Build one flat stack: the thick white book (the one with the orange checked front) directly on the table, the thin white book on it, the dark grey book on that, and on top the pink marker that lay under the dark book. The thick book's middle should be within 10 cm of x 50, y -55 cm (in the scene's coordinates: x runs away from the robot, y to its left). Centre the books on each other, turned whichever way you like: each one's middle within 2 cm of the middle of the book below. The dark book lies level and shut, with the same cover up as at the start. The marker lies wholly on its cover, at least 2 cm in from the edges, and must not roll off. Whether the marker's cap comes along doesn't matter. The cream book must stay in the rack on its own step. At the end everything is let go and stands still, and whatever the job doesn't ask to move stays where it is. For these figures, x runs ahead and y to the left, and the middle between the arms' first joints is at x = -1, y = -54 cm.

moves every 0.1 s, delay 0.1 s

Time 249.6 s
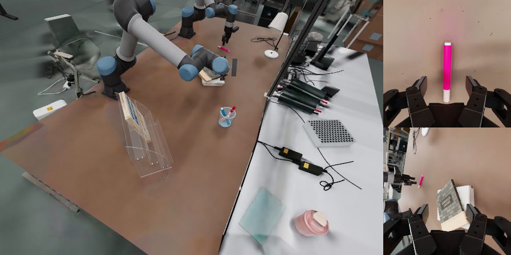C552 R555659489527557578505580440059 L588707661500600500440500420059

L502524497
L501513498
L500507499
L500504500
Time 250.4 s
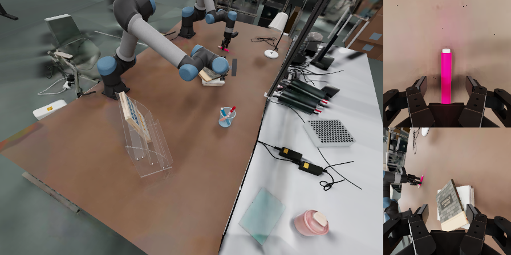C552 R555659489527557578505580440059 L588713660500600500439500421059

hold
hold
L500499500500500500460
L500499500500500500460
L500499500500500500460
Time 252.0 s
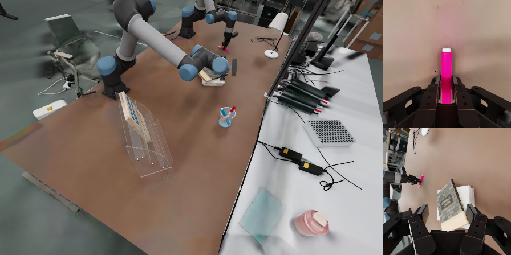C552 R555659489527557578505580440059 L588713660500600500439500421015

hold
L500491500
L500482500
L497466495
L495454489
L490447476
L486444464
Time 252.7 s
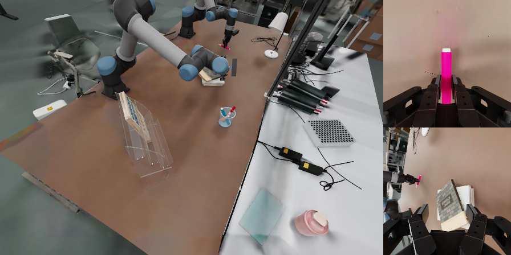C552 R555659489527557578505580440059 L588705658500600500439500421015

L482443454
L480443448
L479446447
L479449448
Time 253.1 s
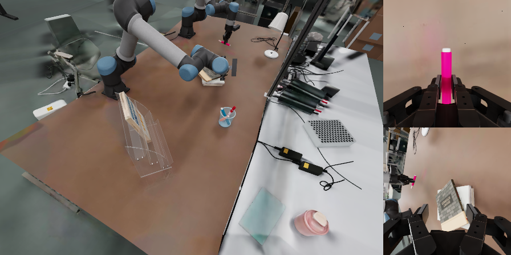C552 R555659489527557578505580440059 L584691647500600500439500421015

L484462461
L489475474
L493486486
L497493493
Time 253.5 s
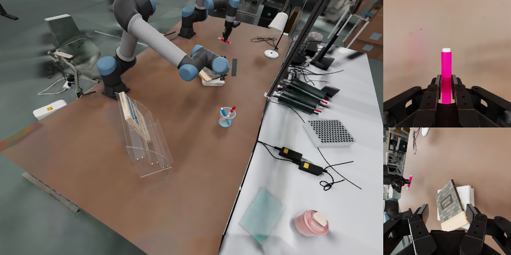C552 R555659489527557578505580440059 L580683639500600500439500421015

L498497497
L499499498
hold
hold
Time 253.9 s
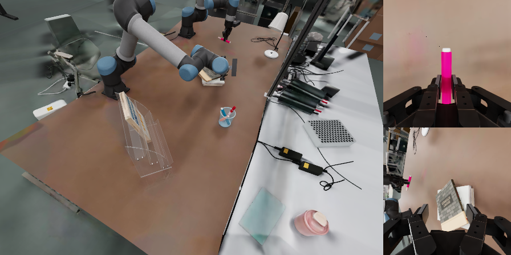C552 R555659489527557578505580440059 L580682638500600500439500421015

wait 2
L500500499500501500490
L500500493500505500490
L500500484500510500490
L499500472500516500490
L498500460500522500490
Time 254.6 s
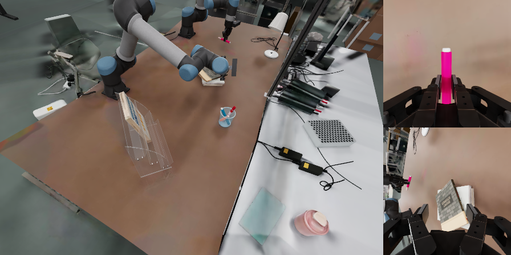C552 R555659489527557578505580440059 L580682635500600500435500424015

L496501448500529500490
L493502438500535500490
L490503428500540500490
L486505420500545500490
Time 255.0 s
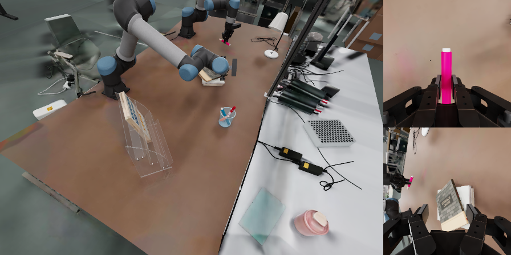C552 R555659489527557578505580440059 L579681623500600500419500442015

L482508414501549500490
L478510409501552500490
L473513406501554500490
L468515404501555500490
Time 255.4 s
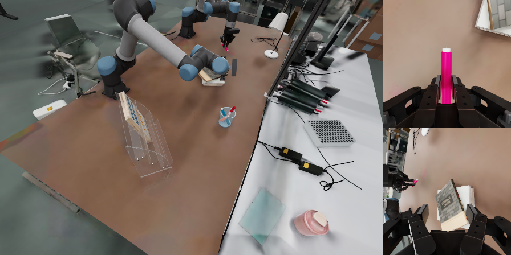C552 R555659489527557578505580440059 L575683602500600500402500479015

L463518404501556500490
L459520406501556500490
L456522409501555500490
L454524414500553500490
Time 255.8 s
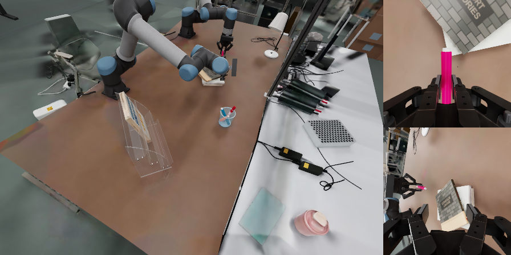C552 R555659489527557578505580440059 L566686579500600500403500525015

L453525420500551500490
L453525427500547500490
L455524435501543500490
L458523443501539500490
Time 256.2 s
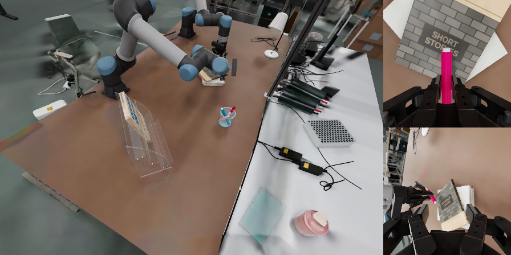C552 R555659489527557578505580440059 L556691560500600499422501562015

L462521453501533500490
L469518463501527500490
L477515474501519500490
L485511484501512500490
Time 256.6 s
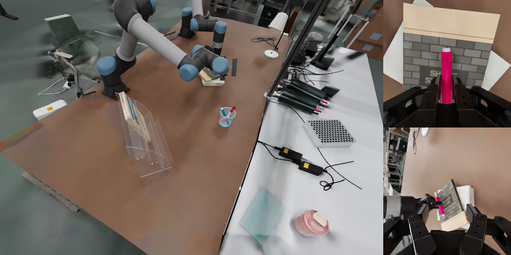C552 R555659489527557578505580440059 L547695549500600500440500580015

L492508491501507500490
L496506496501504500490
L498505498
L499504500
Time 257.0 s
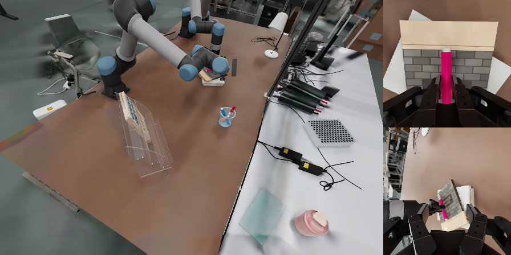C552 R555659489527557578505580440059 L545696546500600500445500584015

L500504500
L500504500
L500503500
hold
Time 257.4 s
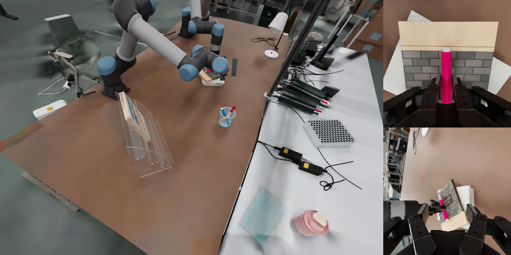C552 R555659489527557578505580440059 L545697546500600500446500584015

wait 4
L501502501
L501506501499499500490
L501508501
L501509501
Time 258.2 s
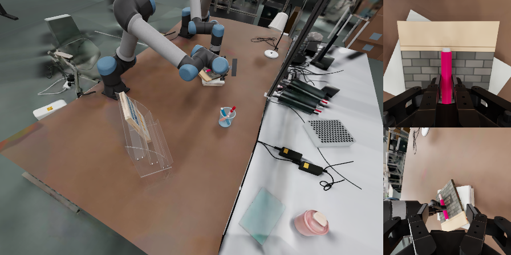C552 R555659489527557578505580440059 L545698546500600500446500584015

L501509501
L501508501
L501506501500499500521
L501505501500499500521
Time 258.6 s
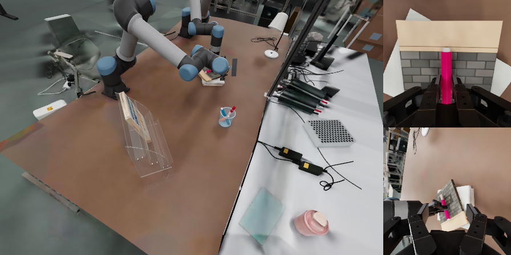C552 R555659489527557578505580440059 L545699546500600500445500584015

L501504502500500500521
L501503502500500500521
L501502502500500500514
L501502501
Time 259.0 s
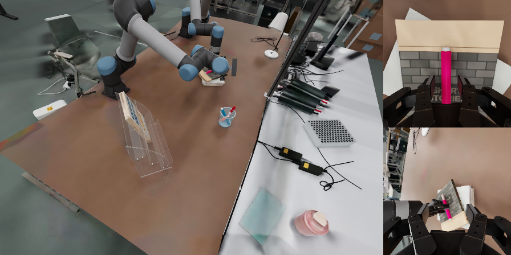C552 R555659489527557578505580440059 L545700546500600500445500584036

hold
hold
hold
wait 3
L500490500500500500511
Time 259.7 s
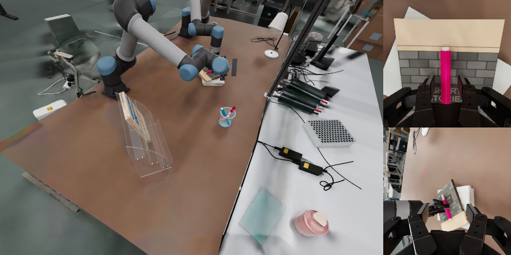C552 R555659489527557578505580440059 L545700546500600500445500584036

L500480500500500500511
L500455500500500500524
L500431500500500500524
L500411500500500500527
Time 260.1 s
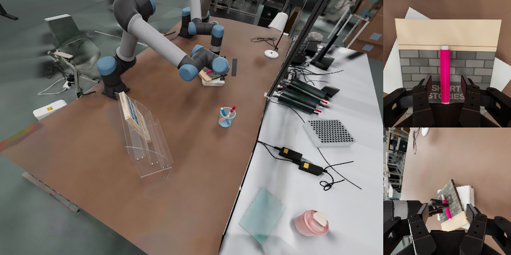C552 R555659489527557578505580440059 L545695547500600500445500584047

L500424499499500500525
L500418500499500500514
L500439500499500500512
L499455500
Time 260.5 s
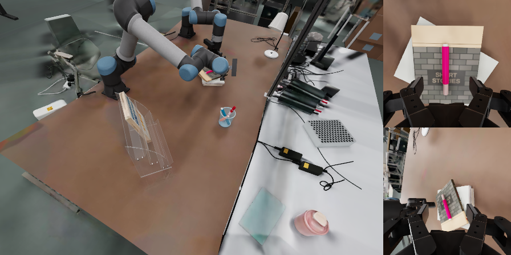C552 R555659489527557578505580440059 L545678547500600501445499584072

L499470500
L499481499
L499487499
L499490499
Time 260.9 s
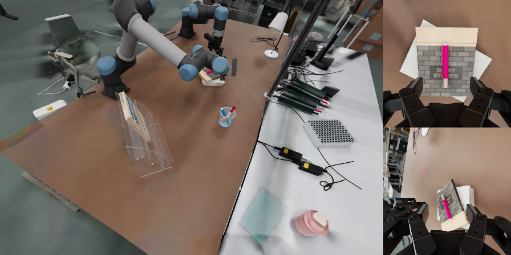C552 R555659489527557578505580440059 L545672547500600501445499584072

L499492499
L499494499
L499497500
hold
